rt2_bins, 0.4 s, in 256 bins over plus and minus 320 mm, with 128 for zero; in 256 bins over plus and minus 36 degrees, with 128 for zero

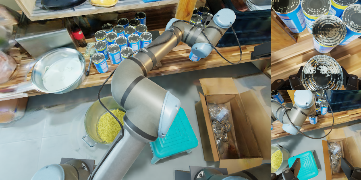R 376 -359 415, 45 1 -89, -2 -100 -1, 87. L 723 -324 89, 40 -7 -91, -16 -99 0, 75. Camera 80 -4 763, 45 6 -89, 6 -100 -4

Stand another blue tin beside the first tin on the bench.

0 128 128 128 128 128 128 0 128 128 128 128 128 128 0
